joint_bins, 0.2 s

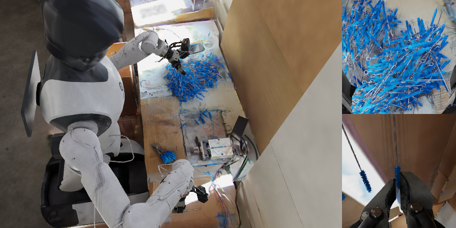R joints 2 -29 -30 -106 -6 54 67, 299 -374 26, -10 -33 -94, 0 -94 33, 4. L joints 88 -75 -111 -118 58 -24 -65, 455 341 186, 78 -21 -59, -27 -96 -1, 120. Camera 239 -619 1202, 7 54 -84, 99 -13 0

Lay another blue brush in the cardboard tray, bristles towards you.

126 127 129 130 129 128 126 2 128 128 128 128 128 128 128 255
